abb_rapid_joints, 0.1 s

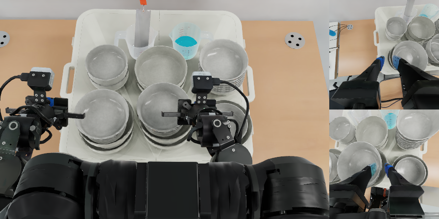R joints -2 8 -25 103 11 -22 -53, 302 -53 151, 63 16 -76, 9 -99 -14, 19. L joints 23 -41 -13 117 -44 3 51, 275 256 210, 67 -7 -74, -8 -100 2, 20. Camera -95 11 981, 42 0 -91, 1 -100 1
T_ROB_R: MoveAbsJ [-1.7,7.9,-24.9,103.3,10.5,-21.7,-53.4], vmax, fine, tool0;
T_ROB_R: g_MoveTo 19.3;
T_ROB_L: MoveAbsJ [22.7,-41.3,-13.5,116.6,-44.1,3.2,51.1], vmax, fine, tool0;
T_ROB_L: g_MoveTo 20.1;

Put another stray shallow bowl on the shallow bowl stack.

T_ROB_R: MoveAbsJ [-1.5,8.2,-25.1,101.0,12.3,-21.6,-51.3], vmax, fine, tool0;
T_ROB_R: g_MoveTo 0.0;
T_ROB_L: g_MoveTo 19.1;
